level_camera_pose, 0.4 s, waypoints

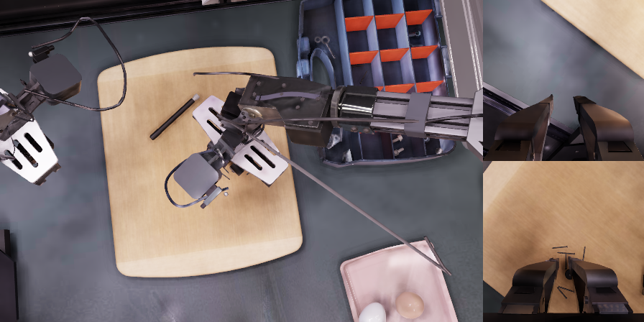R -18 851 131, -20 96 -22, -73 0 68, 11. L -291 765 142, 0 100 0, 68 0 -73, 21. Camera 888, 0 99 16, 100 0 0
R495713283480596478427500568011 L427691285500600500568500427021

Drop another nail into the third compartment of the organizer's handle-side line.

R495715282479595478426499567012 L427691285499600500568500427022
